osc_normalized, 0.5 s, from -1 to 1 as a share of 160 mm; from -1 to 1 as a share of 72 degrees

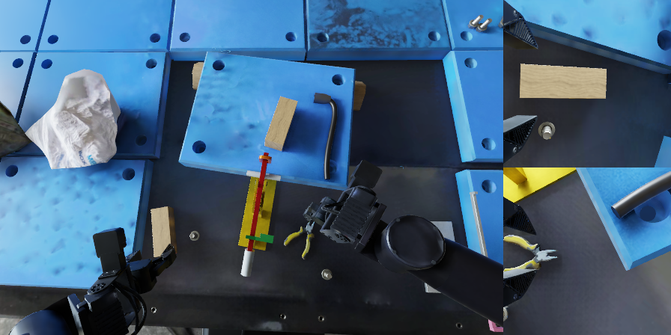R 193 -135 60, -3 4 -100, -54 -84 -2, 42. L 97 302 53, 34 7 -94, 22 -98 0, 80. Camera 161 19 764, 24 4 -97, 4 -100 -4

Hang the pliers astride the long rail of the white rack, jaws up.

[0.007, -0.004, -0.128, -0.002, 0.002, -0.011, 0.19, 0.000, 0.000, 0.000, 0.000, 0.000, 0.000, -0.55]
